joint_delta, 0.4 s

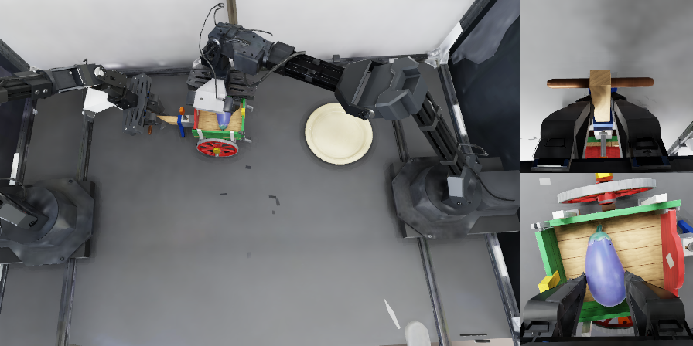R joints -29 46 -42 12 87 -107, 233 39 103, -20 10 -98, 23 97 5, 36. L joints 53 5 38 -37 39 -92, 239 196 59, -4 -43 -90, 99 -10 0, 15. Camera -162 -30 810, 31 -1 -95, -6 -100 -1

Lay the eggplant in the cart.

R500502498499501500513 L500500500500500500485
